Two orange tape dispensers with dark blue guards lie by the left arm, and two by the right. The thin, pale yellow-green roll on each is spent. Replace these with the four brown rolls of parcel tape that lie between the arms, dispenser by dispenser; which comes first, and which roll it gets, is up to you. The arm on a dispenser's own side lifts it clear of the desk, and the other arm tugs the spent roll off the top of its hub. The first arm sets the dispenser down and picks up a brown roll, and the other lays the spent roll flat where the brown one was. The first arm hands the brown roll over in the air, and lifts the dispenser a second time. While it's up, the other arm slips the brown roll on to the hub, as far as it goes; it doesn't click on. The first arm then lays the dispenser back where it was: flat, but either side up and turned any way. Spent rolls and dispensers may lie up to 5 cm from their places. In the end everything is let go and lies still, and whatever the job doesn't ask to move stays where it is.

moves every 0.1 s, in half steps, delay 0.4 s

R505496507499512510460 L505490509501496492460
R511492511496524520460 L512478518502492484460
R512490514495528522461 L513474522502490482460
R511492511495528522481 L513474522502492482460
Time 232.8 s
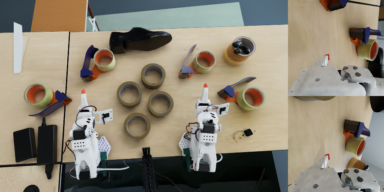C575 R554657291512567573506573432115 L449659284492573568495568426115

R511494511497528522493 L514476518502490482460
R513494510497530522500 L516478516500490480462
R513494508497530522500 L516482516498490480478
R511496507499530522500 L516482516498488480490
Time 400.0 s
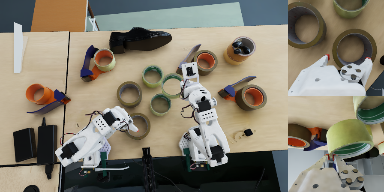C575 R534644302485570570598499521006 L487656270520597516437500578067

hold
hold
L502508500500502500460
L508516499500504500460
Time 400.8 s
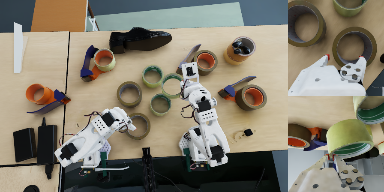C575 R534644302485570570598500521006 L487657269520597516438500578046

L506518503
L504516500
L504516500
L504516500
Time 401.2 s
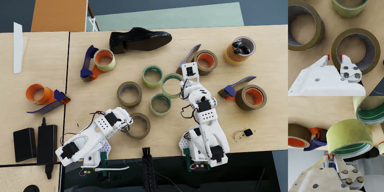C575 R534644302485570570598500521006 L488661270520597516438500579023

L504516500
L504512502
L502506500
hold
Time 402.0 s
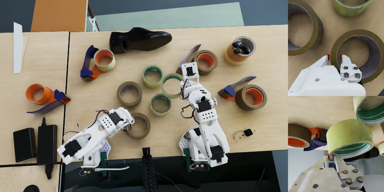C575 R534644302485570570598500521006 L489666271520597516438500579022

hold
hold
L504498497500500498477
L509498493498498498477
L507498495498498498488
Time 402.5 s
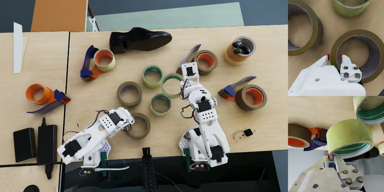C575 R534644302485570570598500521006 L489666271520597516439500579022

L504498498500500498492
L504484500502500496492
L508470503505500495493
R489500491496494500495 L504448502
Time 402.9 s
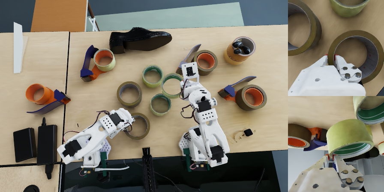C575 R534644302485570570598500521006 L490666270520597515438501579008

R478502481494486497495 L507424505505500495493
R467500470490478497495 L501420524509496491493
R460498461491472495495 L491428539513492492493
R459498455491468495495 L480442552515488494493
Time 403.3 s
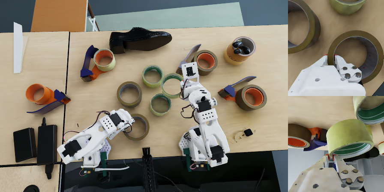C575 R534644302485570570598500521006 L489663269517598513439500579008

R459498453491466495495 L475452559517488496493
R475496471494478497495 L481470538510492497493
R474498469496476498495 L479474540512494499493
R463500457494466497495 L469472553514492502493
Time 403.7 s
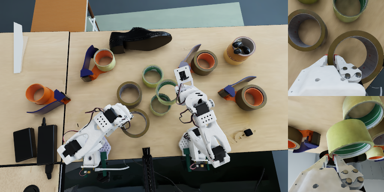C575 R528644296477575562594500535006 L488651273519597517438498578008

R453500452494460499495 L466470562518490500493
R453500454496460500495 L471476555516494502493
R447500455498460504495 L482480548514498502493
R443502457497462506495 L491482543514502500493
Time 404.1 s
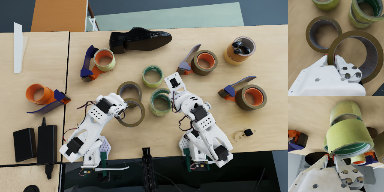C575 R520644287465579551583501555006 L482646284517595526433492574008

R438504460501464512495 L499486538514504500493
R434506462504466517495 L506488535512504499493
R460508477501480508495 L505488525512502497493
R466522482501486508495 L516488518512508497493
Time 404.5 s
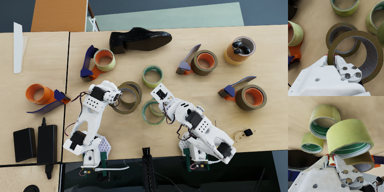C575 R512644279453578540567503574006 L479644292514594531433486573008

R452536478502482514495 L530494518510514497493
R468554480499486506495 L526494515508512497493
R493560491498494498495 L519490508508508497493
R502554496 L511490507508504497493
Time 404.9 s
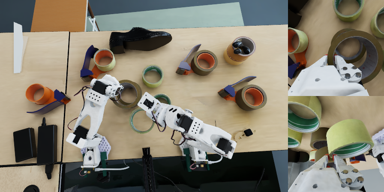C575 R501644273438572532552507585006 L480644297514593533436483575008

R502544496 L511488507508504497493
R500532496 L509488507506504497493
R500524496 L505486507506502497493
R500522496 L503486504506502497493
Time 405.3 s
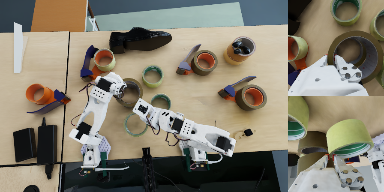C575 R496654271433568529546509588006 L483645299516593534440482578008

R500522496 L502486502506500497493
R498520496 L502488502506500497493
R498518496 L502488502506500497493
R500518496 L502490502
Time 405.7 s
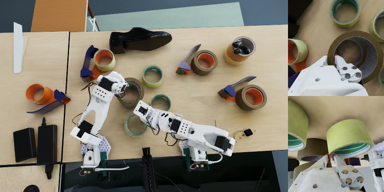C575 R496659271433568528546509588006 L484646300517592534442481579008

R500520496 L502492500
R500516496 L500496500
R503514494497498494495
R505512495497498494495
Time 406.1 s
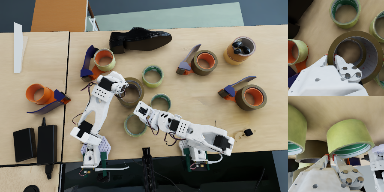C575 R495661272430566529546509589006 L484645300517592535442481579008

R505512495497498494495
R505512493497498494495
R505512493497498494495
R503508494
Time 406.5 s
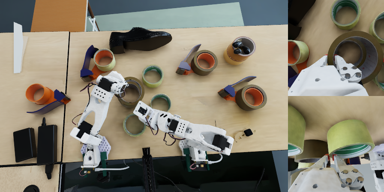C575 R494661272430565530546509588006 L484644300518591536442480579008

R502508496
R502506498
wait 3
R504500502502500498517 L508490497506510499493
R509502507502502496517 L519480494514518498493
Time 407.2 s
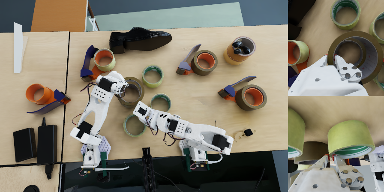C575 R495662272430566529545509589006 L484644300518591536442480579008

R505488507502502496515 L525478491516524498493
R499472506 L523482491514524498493
R508448501 L521486491512522499493
R516428498503502506500 L522488489512522501493
R510444501505502509500 L513496492506514501493
R507450495508492503500 L513496490506514501493
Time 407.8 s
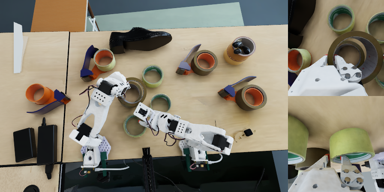C575 R497665271436572527546508589021 L488641299524588541451474583008

R514446484509484493500 L518496488508520503493
R513442479511476491500 L522496483507524505493
R511448479514472488500 L521498480505524505493
R508454481514470486500 L521500478505524505493
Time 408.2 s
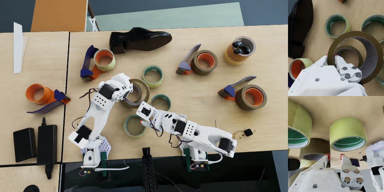C575 R500655269436572527545507589022 L491638297529585544462468587007

R506456481514468488500 L519502478505524505493
R504462484516468488500 L519506478503522506493
R500466486516466488500 L517506476501522506493
R497470488515466490500 L515510474499520508493
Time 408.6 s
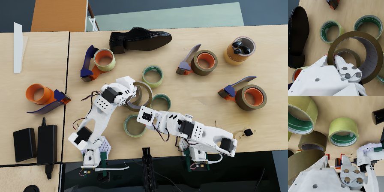C575 R503646265440577521529496596022 L495637294534583543477463590007

R497474490515466490500 L513512473497520508493
R495482491515466490500 L511516473497520512493
R493488491513466490500 L509516473497520512493
R491496495513468490500 L507520475495516511493
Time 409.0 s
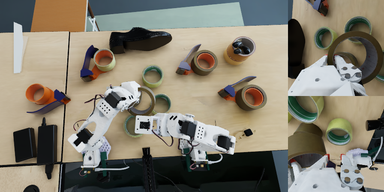C575 R504639261446583514501483599022 L499638289538584539494460591007

R490504499513470490500 L503524476492514513493
R491522507511480491500 L500516486495510509493
R492530513507490493500 L499510494497504506493
R494526513504496497500 L500506496
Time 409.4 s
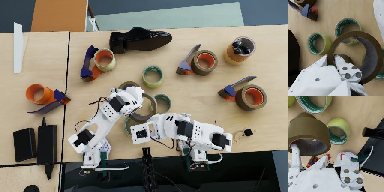C575 R503638260451586510478476594022 L501640284538586534507461592007

R496518514504504502500 L500506496
R498516514501508506500 L498506496
R498512514503508508500 L498504498
R499502510503506508500
